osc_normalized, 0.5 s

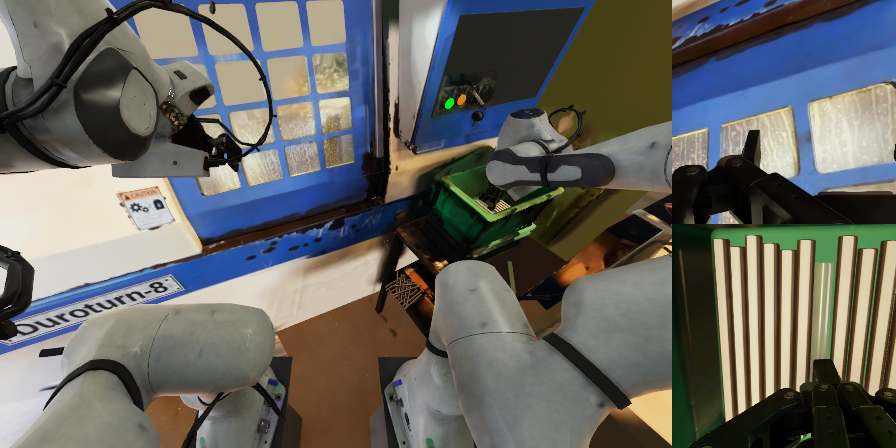R 527 -548 126, 7 -24 -97, -39 89 -24, 0. L 349 262 399, 46 -2 -89, 0 100 -2, 88. Camera -107 -4 700, 69 0 -72, 0 -100 0

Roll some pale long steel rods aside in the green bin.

[-0.001, -0.003, 0.001, 0.000, 0.000, 0.000, 1.00, 0.000, 0.000, 0.000, 0.000, 0.000, 0.000, -1.00]
